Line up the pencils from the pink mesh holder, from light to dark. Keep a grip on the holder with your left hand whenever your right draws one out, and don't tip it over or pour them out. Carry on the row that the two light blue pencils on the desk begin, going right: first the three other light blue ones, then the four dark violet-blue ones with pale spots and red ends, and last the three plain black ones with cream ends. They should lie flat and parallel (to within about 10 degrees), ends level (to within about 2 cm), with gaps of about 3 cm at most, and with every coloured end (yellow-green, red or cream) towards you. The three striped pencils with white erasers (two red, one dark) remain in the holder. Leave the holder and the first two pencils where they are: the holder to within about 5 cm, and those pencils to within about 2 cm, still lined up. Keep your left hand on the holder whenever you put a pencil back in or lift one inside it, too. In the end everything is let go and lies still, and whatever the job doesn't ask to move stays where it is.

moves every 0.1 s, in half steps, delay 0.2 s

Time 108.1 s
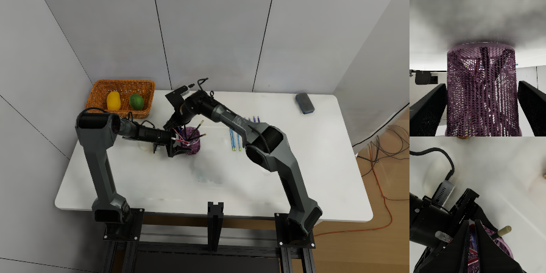C559 R469698389460587527571511569006 L479719381586550511485503599084

R487428528502498504500
R510422524504500503500
R535420521504504503500
R556418528507510505500
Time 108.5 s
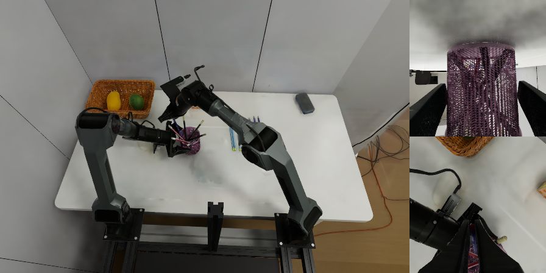C559 R465685393456585529570512571006 L479719381586550511485503599084

R565408538514514511500
R566402548522518518500
R565406555527522523500
R580426568529526524500
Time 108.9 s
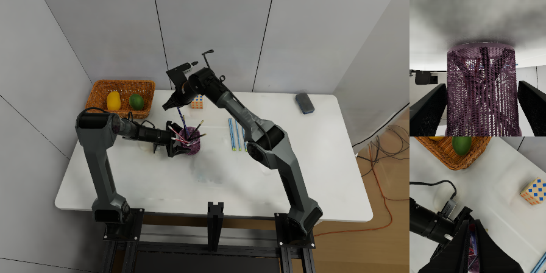C559 R472674397455582535573511568006 L479719381586550511485503599084

R597444575534530524500
R628476576536534518500
R650496572538536515500
R664516558536536509500
